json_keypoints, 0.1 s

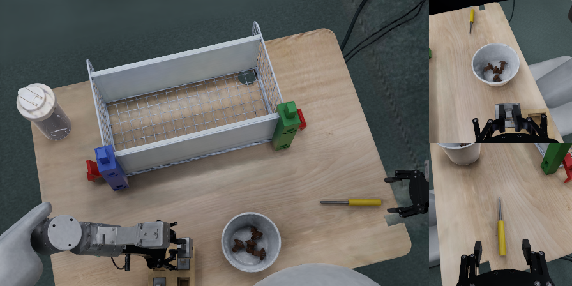R 256 -362 95, 20 75 -63, 97 -26 0, 59. L 256 111 163, -19 -76 -63, -97 23 1, 12. Camera 110 77 1217, 30 -8 -95, -25 -97 0
{"right": {"points": [231.8, -452.4, 170.5, 217.7, -352.1, 94.8, 294.4, -372.8, 94.8]}, "left": {"points": [278.5, 202.0, 238.4, 240.8, 115.1, 163.0, 271.6, 107.7, 162.9]}}

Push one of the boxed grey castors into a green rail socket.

{"right": {"points": [231.7, -452.3, 170.5, 217.5, -352.0, 94.8, 294.5, -372.8, 94.8]}, "left": {"points": [290.7, 179.9, 262.7, 260.3, 73.0, 216.4, 279.9, 69.0, 216.9]}}
